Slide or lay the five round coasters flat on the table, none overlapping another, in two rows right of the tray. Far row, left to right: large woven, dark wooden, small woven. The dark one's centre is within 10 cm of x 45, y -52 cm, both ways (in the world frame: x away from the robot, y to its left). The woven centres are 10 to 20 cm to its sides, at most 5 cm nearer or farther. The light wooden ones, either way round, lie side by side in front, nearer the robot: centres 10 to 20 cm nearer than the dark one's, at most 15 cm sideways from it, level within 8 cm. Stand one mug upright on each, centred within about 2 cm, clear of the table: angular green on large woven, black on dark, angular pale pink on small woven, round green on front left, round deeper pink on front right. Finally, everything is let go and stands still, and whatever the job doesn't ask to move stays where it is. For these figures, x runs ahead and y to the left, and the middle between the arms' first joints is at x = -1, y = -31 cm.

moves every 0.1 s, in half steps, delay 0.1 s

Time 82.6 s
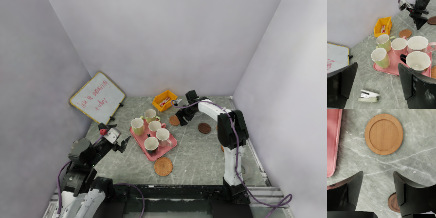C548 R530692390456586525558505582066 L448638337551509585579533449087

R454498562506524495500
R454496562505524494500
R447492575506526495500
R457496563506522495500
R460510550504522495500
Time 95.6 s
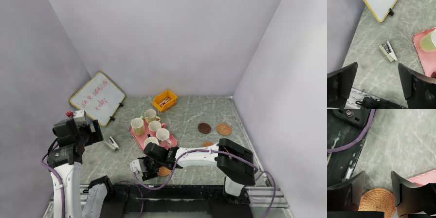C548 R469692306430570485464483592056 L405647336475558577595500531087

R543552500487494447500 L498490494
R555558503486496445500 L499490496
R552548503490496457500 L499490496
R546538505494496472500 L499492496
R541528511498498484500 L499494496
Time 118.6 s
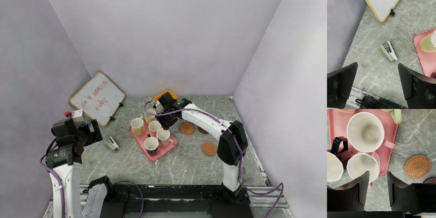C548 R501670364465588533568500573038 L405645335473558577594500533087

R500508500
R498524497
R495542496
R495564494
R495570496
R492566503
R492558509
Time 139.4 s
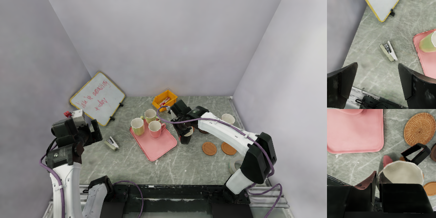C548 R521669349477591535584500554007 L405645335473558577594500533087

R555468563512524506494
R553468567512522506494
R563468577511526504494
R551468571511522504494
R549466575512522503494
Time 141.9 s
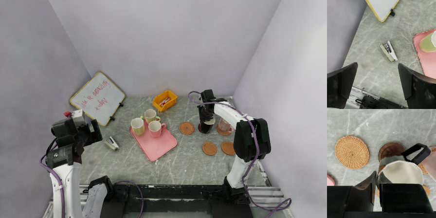C548 R560682382497590544600501506007 L405645335473558577594500533087

R502500513509496498494
R503506510507496500494
R503510510507496500494
R501510512507496500494
R501510512506496498494
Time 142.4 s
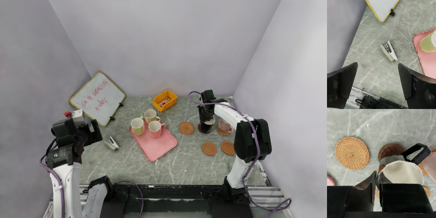C548 R560682382497589545600501506007 L405645335473558577594500533087

R501510512504496499531
R502510513504496499531
R503510510504496499528
R502508506
R504508502
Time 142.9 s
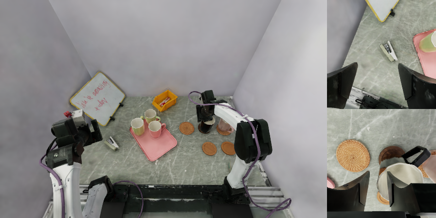C548 R560683383496588548600501506037 L405645335473558577594500533087

R503508500
R504508499
R504508499
R504508499
R504508499498496497500
R504508499498496497500
R504508499
R504508499
R504508499498496497500
R504508499
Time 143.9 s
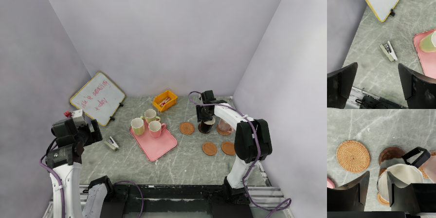C548 R560683384496588548600501506037 L405645335473558577594500533087

R504506499
R503504498
R502500499
hold
hold
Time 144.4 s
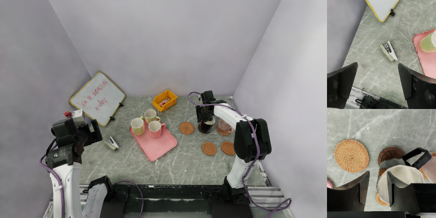C548 R560684383496588547600500508037 L405645335473558577594500533087

R503476490
R504452482
R505410464
R507366452
R479340453508494504500
R454338452511488504500
R426392455507482502500
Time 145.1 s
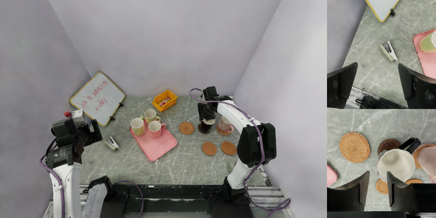C548 R560671379496588547600500509037 L405645335473558577594500533087

R410446457501480502500
R408480467500480503500
R436484478500488503500
R434484489504490505500
R428484494504490505500
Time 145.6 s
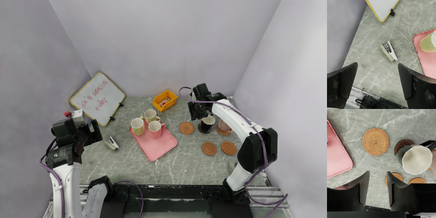C548 R544663373488587547597499525037 L405645335473558577594500533087

R411486495505486506500
R423482501506490508500
R422480503509490508500
R420474507510490510500
R403472508512486509500
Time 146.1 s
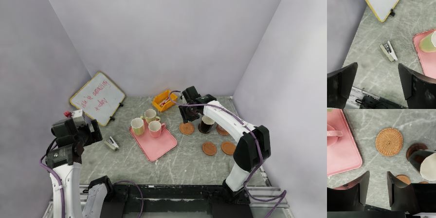C548 R532665370484588545593499535037 L405645335473558577594500533087

R416474508510488510500
R416476505510488510500
R418476507510490510500
R402474506511486512500
R415474507508488511500
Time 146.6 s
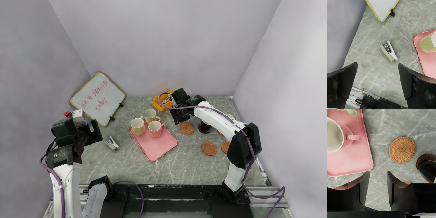C548 R517665369478587545589499546037 L405645335473558577594500533087

R415476504508488511500
R416474505508488511500
R400474503508484511500
R413474501508486511500
R412476499508484511500
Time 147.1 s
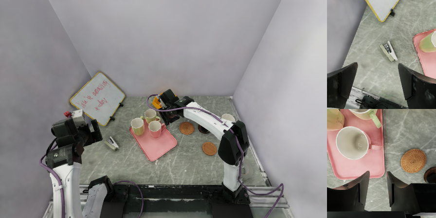C548 R502666369471585544583499556037 L405645335473558577594500533087

R414476499507484510500
R401472502508480511500
R416476498507482510500
R422488489503482508500
R430494490503482508500
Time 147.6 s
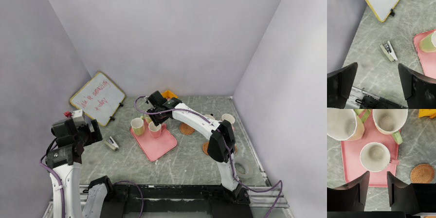C548 R486667368465583543576499564037 L405645335473558577594500533087

R426492495504482509500
R431494492503482508500
R442488493504484509500
R458488497504490509500
R472490499504494509500
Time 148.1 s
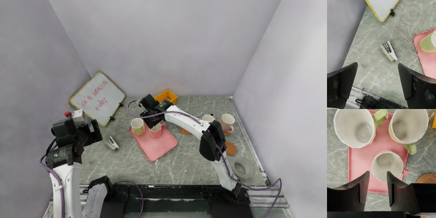C548 R478671367462583540571498570037 L405645335473558577594500533087

R476492501504496509500
R477500500504496509500
R482508496500496507500
R485514494499496506500
R484508495499496506500
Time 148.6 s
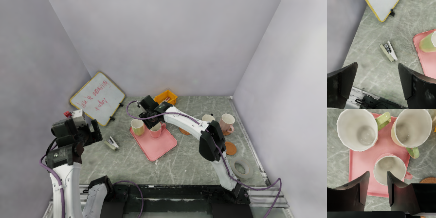C548 R476672368460582541571499571037 L405645335473558577594500533087

R484504495502496506500
R485500494502496506500
R487500492499496506500
R487492492499496506500
R486488495500496507500
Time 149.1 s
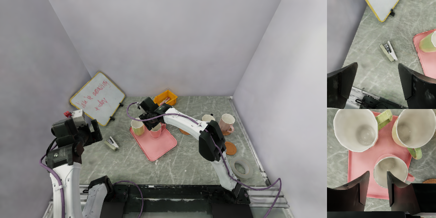C548 R475675368460582541571499571037 L405645335473558577594500533087

R486486495500498507500
R486488495502498506500
R488488494
R488488494499496506500
R490490493
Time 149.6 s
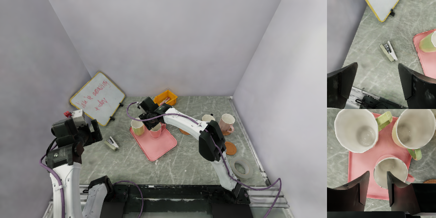C548 R475675368460581542571499571037 L405645335473558577594500533087

R490490493
R490490493
R490490493
R490490493
R491490494
R492490496
R493490498
R494490499
R494490499
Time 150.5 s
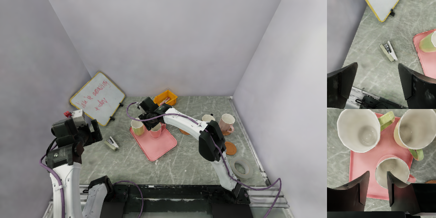C548 R474675367459582540570500572037 L405645335473558577594500533087

R494490499
R494490499
R494490499
R496490501
R496490501
R498490501
R500490503
R500490503
R497514502
R494540502504502502500
R496564501
R499580498
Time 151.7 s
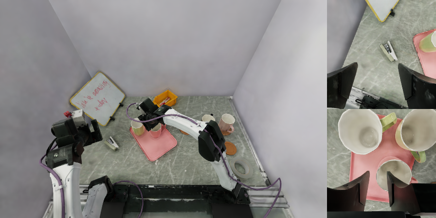C548 R474678367458581540569500572037 L405645335473558577594500533087

R496548505
R494520512505504506500
R494502512505504506463
R499502508502504503463
R504506505500504500476
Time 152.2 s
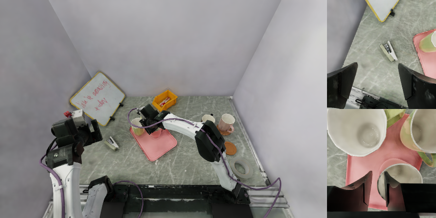C548 R473685367456580541569500573016 L405645335473558577594500533087

R507508500499504498495
R507506502499504498495
R507506502499504498495
R507480502
R507452502
R522410499
R533368500
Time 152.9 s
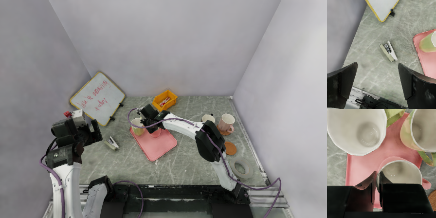C548 R473684366458581540569500573007 L405645335473558577594500533087

R554376499504506505495
R581392494506508505495
R603412490506510505495
R593430497508510504495
R591448504508510504495
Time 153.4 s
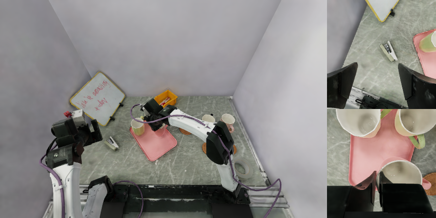C548 R482673362459583539570501572007 L405645335473558577594500533087

R588462501508508504495
R598472497508508504495
R580462503510506507495
R576450511514508509495
R571448511517508512495
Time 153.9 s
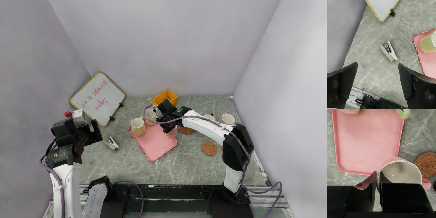C548 R499673358463585538573501568007 L405645335473558577594500533087

R584458505514510509495
R575464506513510508495
R576464508513510508495
R578468507513510508495
R590472503512512506495
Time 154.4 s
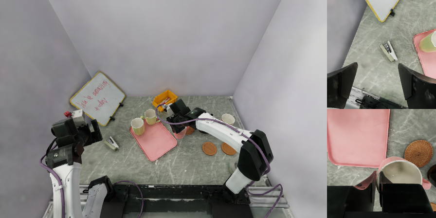C548 R513670356464583542577501564007 L405645335473558577594500533087

R576472505511512504495
R578470507512514506495
R580474503511514504495
R595482496510516503495
R581480501508514501495
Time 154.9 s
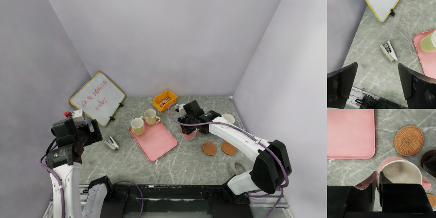C548 R528669355466582545582502558007 L405645335473558577594500533087

R580480500508516501495
R583484497507518500495
R596490491506520501495
R582490493504518499495
R582488493506518498495
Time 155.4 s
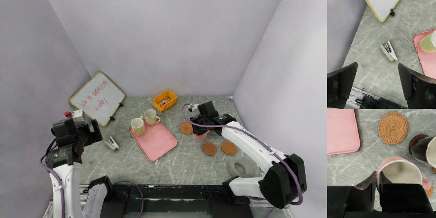C548 R544668353471581551588502547007 L405645335473558577594500533087

R582490493504520499495
R594494489504524499495
R583492490504522499495
R583490490504522499495
R584492492503522498495
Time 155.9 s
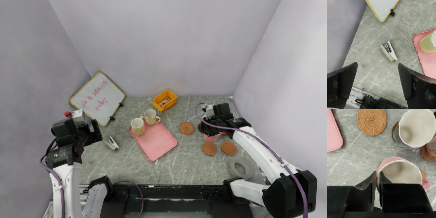C548 R559667352479581555594501534007 L405645335473558577594500533087

R596496491502526499495
R583496490502522496495
R580502490502522496495
R579506488503522498495
R593510490502528499495
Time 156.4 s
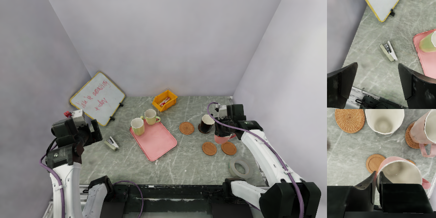C548 R573668350488581558598501519007 L405645335473558577594500533087

R581506494503524498495
R569522498505520496495
R550538500506514498495
R548548501506512498495
R538540507509510498495
